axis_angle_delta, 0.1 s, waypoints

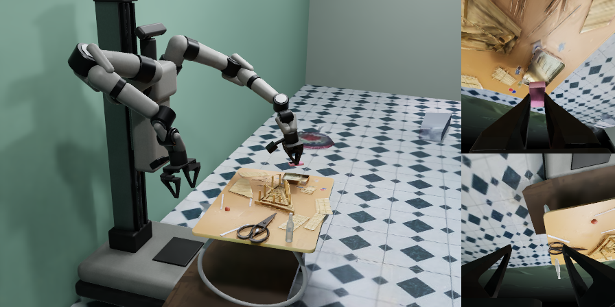R 270 -311 164, 17 -2 -99, 15 99 1, 89. L 506 247 94, 18 12 -98, -53 85 0, 22. Camera 932 -1644 829, -33 88 -34, 94 35 0

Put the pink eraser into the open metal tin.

right position: 0.0 0.0 0.0; rotation: 0.56 -0.82 0.11 0.1
left position: 0.9 1.0 -3.6; rotation: -0.10 0.11 0.99 4.2; gripper: 1.2
